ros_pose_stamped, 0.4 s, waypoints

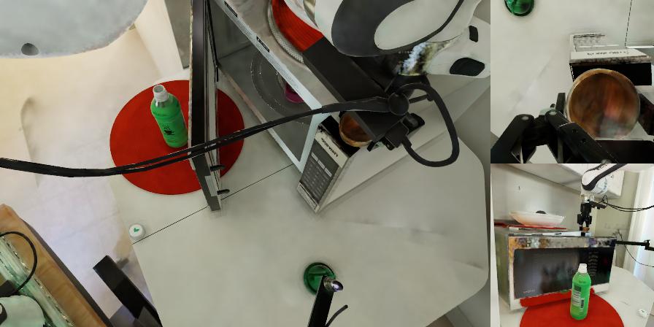R 641 -301 306, 0 0 -100, 34 94 0, 64. Camera 310 -344 737, 34 30 -89, 64 -77 -1
pose: {position: {x: 0.6408, y: -0.3006, z: 0.3060}, orientation: {x: 0.173, y: 0.985, z: -0.001, w: 0.001}}
gripper: {position: 0.0643}

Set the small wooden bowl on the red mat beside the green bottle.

pose: {position: {x: 0.6251, y: -0.2734, z: 0.3474}, orientation: {x: 0.177, y: 0.984, z: 0.000, w: -0.001}}
gripper: {position: 0.0240}
